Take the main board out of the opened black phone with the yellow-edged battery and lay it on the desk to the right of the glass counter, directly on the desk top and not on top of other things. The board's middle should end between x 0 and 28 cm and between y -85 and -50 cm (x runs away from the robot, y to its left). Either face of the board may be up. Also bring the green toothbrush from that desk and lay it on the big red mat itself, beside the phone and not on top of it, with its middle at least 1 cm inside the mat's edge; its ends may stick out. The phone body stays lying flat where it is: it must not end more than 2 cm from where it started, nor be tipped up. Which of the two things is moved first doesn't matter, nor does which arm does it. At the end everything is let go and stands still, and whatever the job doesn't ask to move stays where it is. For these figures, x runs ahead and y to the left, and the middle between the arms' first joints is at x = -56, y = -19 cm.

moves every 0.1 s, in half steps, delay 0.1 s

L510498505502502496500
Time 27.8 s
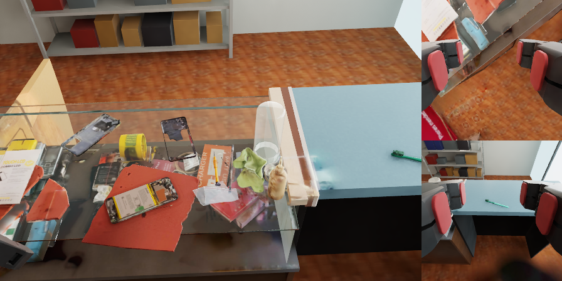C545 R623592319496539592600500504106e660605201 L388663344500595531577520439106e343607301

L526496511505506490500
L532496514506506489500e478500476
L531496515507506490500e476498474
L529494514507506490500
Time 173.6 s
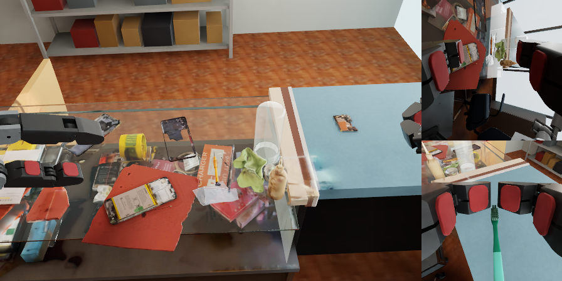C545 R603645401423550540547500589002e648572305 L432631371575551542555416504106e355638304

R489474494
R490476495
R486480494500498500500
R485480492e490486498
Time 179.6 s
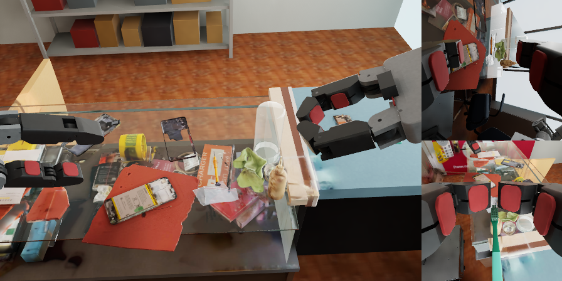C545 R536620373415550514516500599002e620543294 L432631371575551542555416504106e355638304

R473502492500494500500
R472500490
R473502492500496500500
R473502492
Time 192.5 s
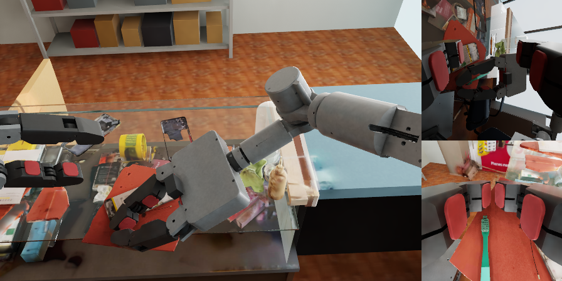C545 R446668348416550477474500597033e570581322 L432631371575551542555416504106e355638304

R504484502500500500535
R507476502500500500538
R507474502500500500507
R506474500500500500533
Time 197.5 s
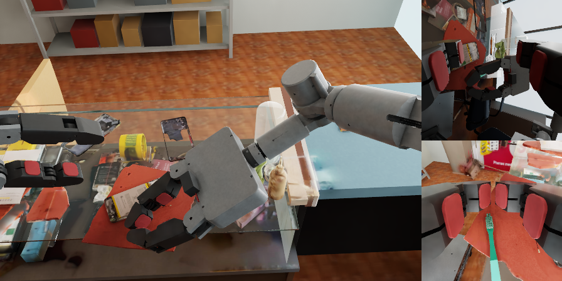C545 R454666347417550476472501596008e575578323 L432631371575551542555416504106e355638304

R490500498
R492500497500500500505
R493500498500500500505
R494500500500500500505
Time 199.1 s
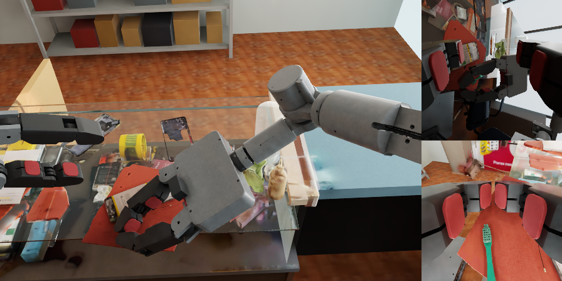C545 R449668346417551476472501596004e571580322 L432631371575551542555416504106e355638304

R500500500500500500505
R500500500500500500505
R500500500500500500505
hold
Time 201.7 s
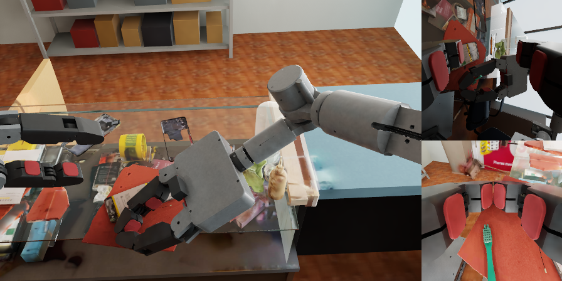C545 R449668346417551476472501596003e571580322 L432631371575551542555416504106e355638304

R500500500500500500505
R500500500500500500505
R500500500500500500505
R500500500500500500505
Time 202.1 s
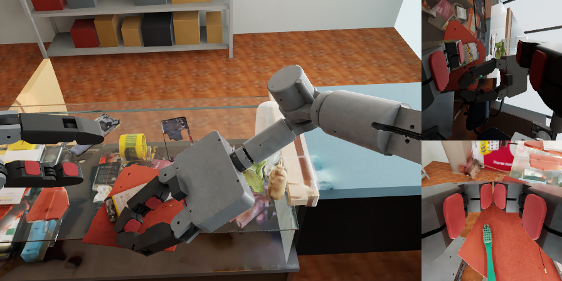C545 R449668346417551476472501596005e571580322 L432631371575551542555416504106e355638304

hold
R500500500500500500505
hold
R500500500500500500505
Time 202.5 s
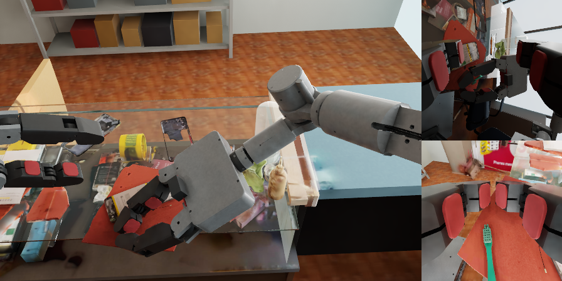C545 R449668346417551476472501596006e571580322 L432631371575551542555416504106e355638304

R500500500500500500505
hold
R500500500500500500505
R500500500500500500505
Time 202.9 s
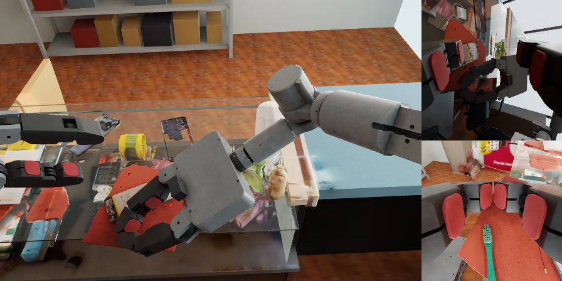C545 R449668346417551476472501596003e571580322 L432631371575551542555416504106e355638304

R500500500500500500505
R500500500500500500505
R500500500500500500505
hold
hold
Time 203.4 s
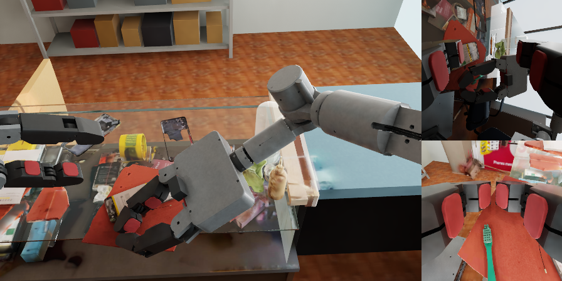C545 R449668346417551476472501596007e571580322 L432631371575551542555416504106e355638304

R500500500500500500505
R500500500500500500505
R500500500500500500505
R500500500500500500505
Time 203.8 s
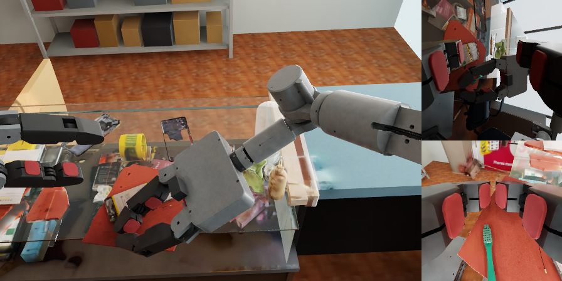C545 R449668346417551476472500596006e571580322 L432631371575551542555416504106e355638304

R500500500500500500505
R500500500500500500505
R500500500500500500505
R500500500500500500505
R500500500500500500505
R500500500500500500505
R507490502501500499496
R514480503500498497500
R510486502
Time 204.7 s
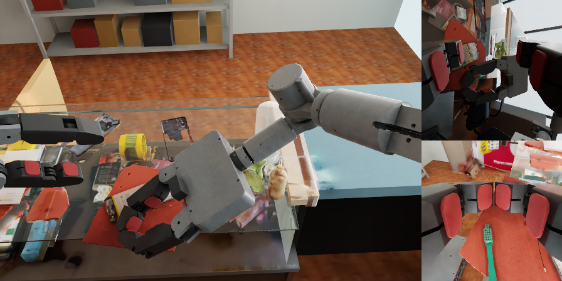C545 R449667346418551475472501596002e571579322 L432631371575551542555416504106e355638304

R514494501500498497500
R522494504
R525494504503498497500
R528492507503498497506
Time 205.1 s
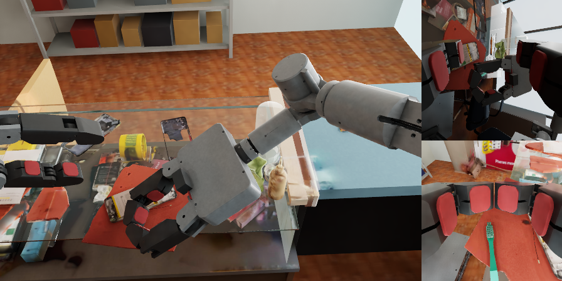C545 R452664346419552474470501596001e572578322 L432631371575551542555416504106e355638304

R522494504
R521498505500498497500
R522500507
R521500505
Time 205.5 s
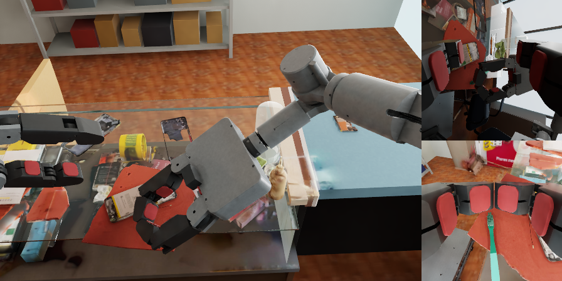C545 R457663348420554474469501595001e574576322 L432631371575551542555416504106e355638304

R520502504500500497500
R518500502
R515500505501498499500
R514502503e494500497
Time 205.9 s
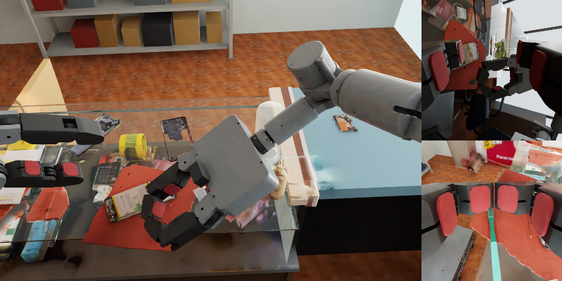C545 R461663348421555474469501595001e576575322 L432631371575551542555416504106e355638304

R513500502
R511500503501500499500
R508500500
R510502502
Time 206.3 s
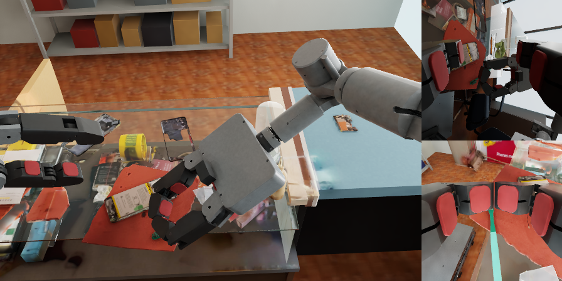C545 R465664349422556474469501595001e575575322 L432631371575551542555416504106e355638304

R507502502500498497500
R507500502
R508500500
R507502502
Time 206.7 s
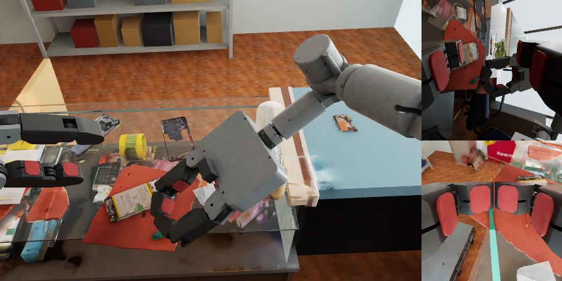C545 R466664350422557474468500595001e576575322 L432631371575551542555416504106e355638304

R507502502
R508502500
R504502502
R503504500
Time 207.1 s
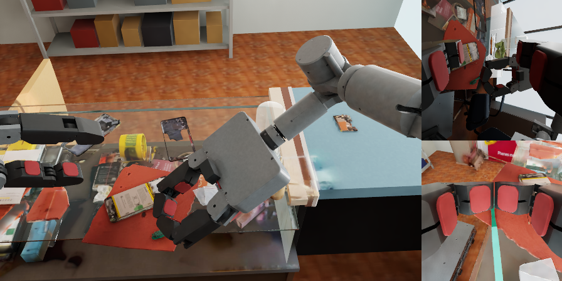C545 R467664350422557473468501595001e576575322 L432631371575551542555416504106e355638304

R504506502
R503506503
R501506501
R503504500
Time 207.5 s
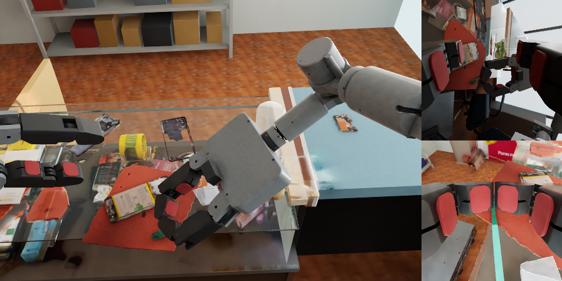C545 R468665350422557473468501595001e576576322 L432631371575551542555416504106e355638304

hold
hold
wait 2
R500508500
R501516499
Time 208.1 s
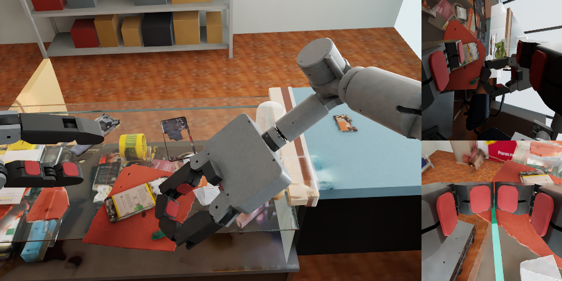C545 R468666350422557473468501595001e577576322 L432631371575551542555416504106e355638304

R499516496
R496512498
R492506497
R486502494
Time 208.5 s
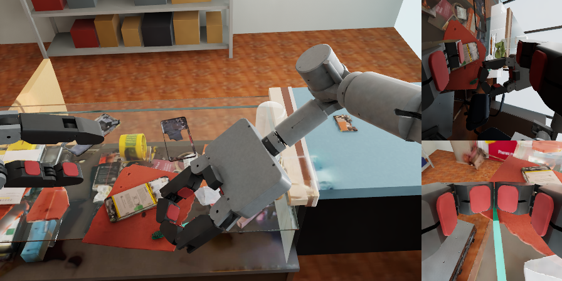C545 R468669350422557473468501595001e576577323 L432631371575551542555416504106e355638304

R482502492
R481500491
R479500492
R478500493
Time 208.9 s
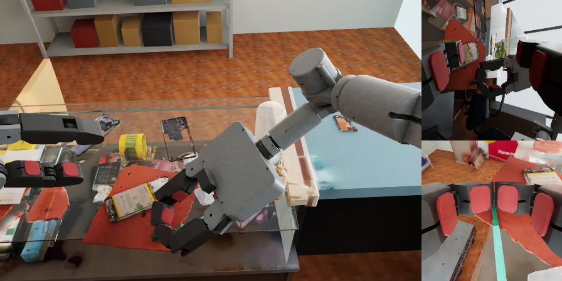C545 R465670348423557473468501595001e575577322 L432631371575551542555416504106e355638304

R486500494
R486500497501502499500
R482500495
R482500495
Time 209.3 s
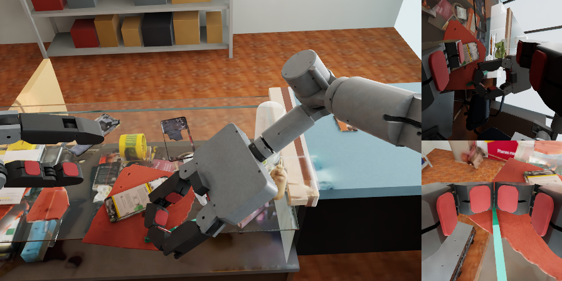C545 R461670347423558474468500595001e573576321 L432631371575551542555416504106e355638304

R490500498
R490500498499502501500
R487500498
R487500495
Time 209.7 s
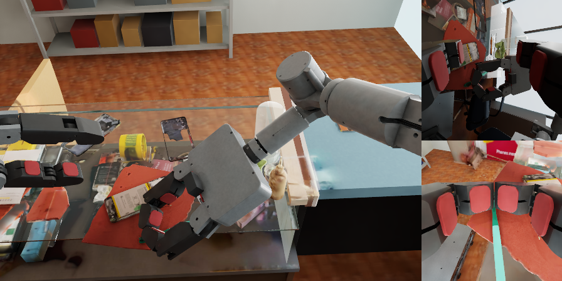C545 R459670347422558475469500595001e571576320 L432631371575551542555416504106e355638304

R489500497
R490500498
R492500497500502500500
R492500497
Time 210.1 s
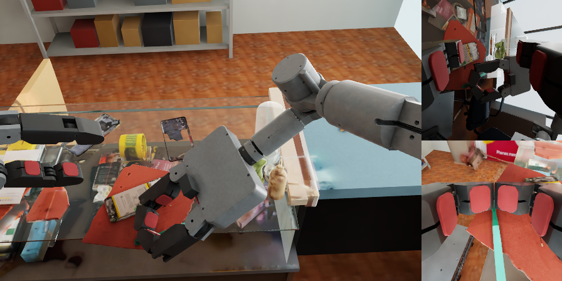C545 R456670346422557475470501595001e570576320 L432631371575551542555416504106e355638304

R492500500
R492500500
R493500498
R493500498
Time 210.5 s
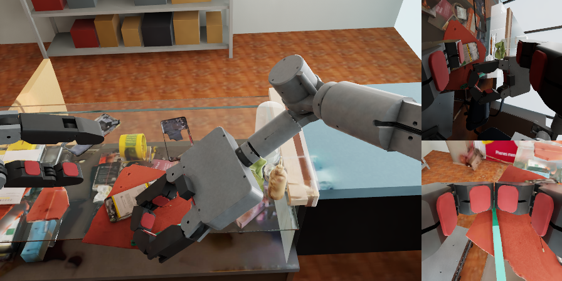C545 R455670346422558475470500595001e570576320 L432631371575551542555416504106e355638304

R493500498
R493500498
R493500498
R492500497
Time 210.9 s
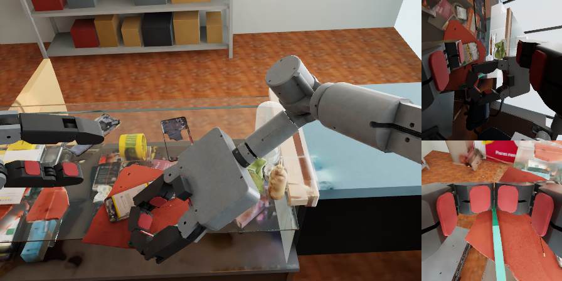C545 R453670345422558475470500595001e569576319 L432631371575551542555416504106e355638304

R492500497
R493500498
R496500498
hold
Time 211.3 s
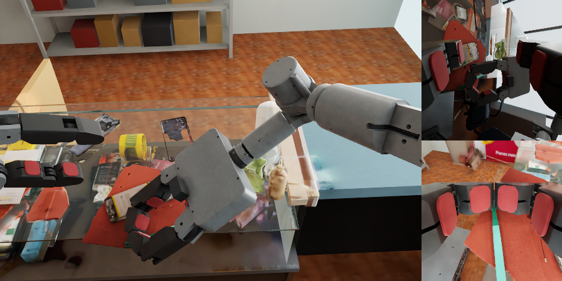C545 R452670345422558475470500595001e568577319 L432631371575551542555416504106e355638304

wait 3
R501494501
R504488502
R504480502
R503472503
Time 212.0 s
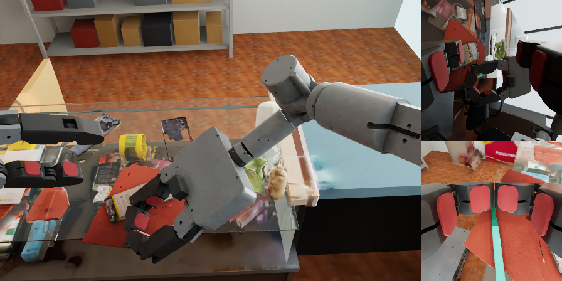C545 R452668345422558475470500595001e568576319 L432631371575551542555416504106e355638304

R503474500
R503474500500502500535
R503474500500502500535
R501472501500500500519
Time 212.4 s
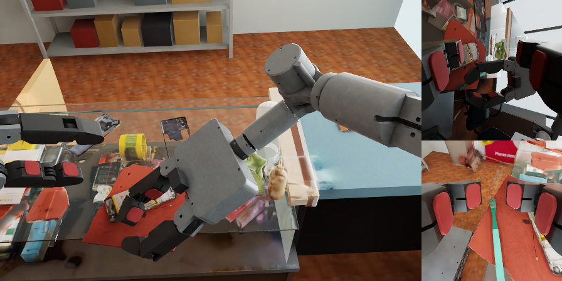C545 R452663345422558476471500596031e568573317 L432631371575551542555416504106e355638304

R500472500500500500511
R500478500
R501476501500500500538
R500474500500500500540
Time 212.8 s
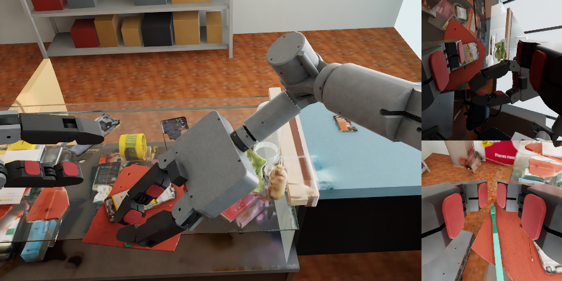C545 R452657345422558476471501596046e569570316 L432631371575551542555416504106e355638304

R500472500500500500509
R501472501500500500524
R501476501
R501476501501500499540
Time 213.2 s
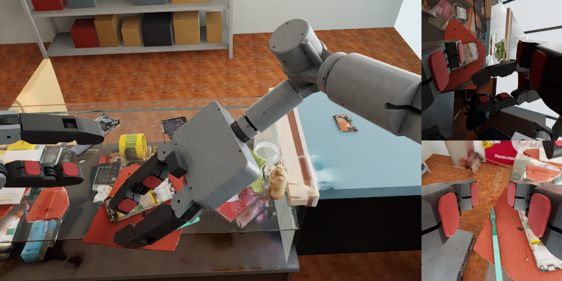C545 R452652345422558476471501596066e569568315 L432631371575551542555416504106e355638304

R501472499500500500540
R501472499500500500508
R500480500
R500492500
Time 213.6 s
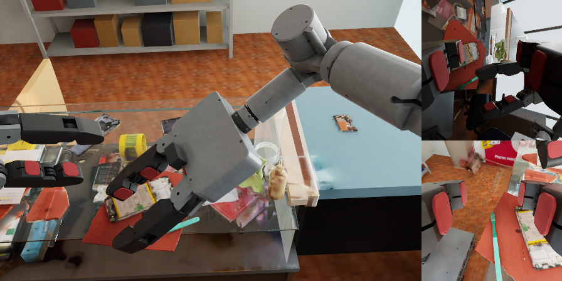C545 R453646345422558476471501596106e569566314 L432631371575551542555416504106e355638304

hold
hold
hold
hold
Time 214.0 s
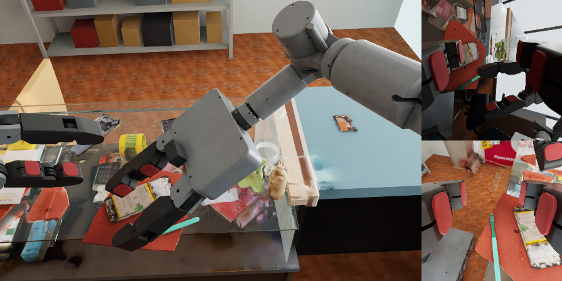C545 R453646346422558476471500596106e569566313 L432631371575551542555416504106e355638304

hold
hold
hold
hold
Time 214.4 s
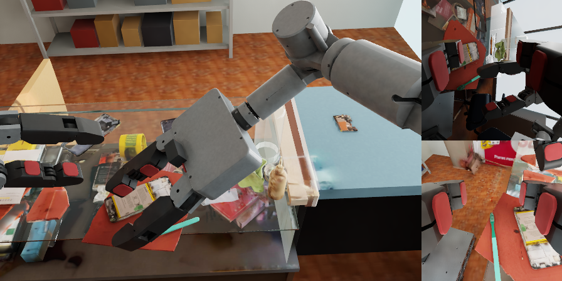C545 R453645346422558476471500596106e569566313 L432631371575551542555416504106e355638304

hold
hold
hold
hold
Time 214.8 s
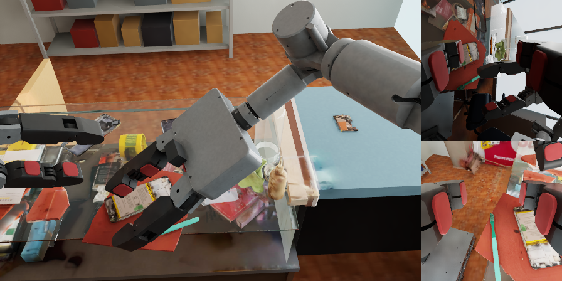C545 R453645346422558476471500596106e569566313 L432631371575551542555416504106e355638304

hold
hold
hold
hold
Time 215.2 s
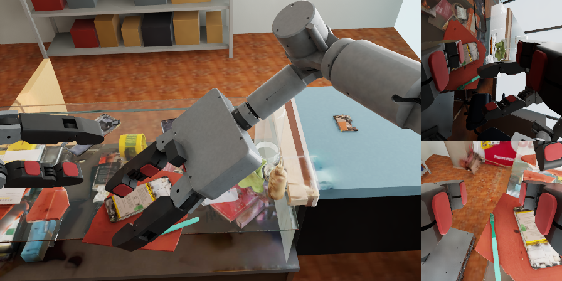C545 R453645346422558476471500596106e569566313 L432631371575551542555416504106e355638304

done
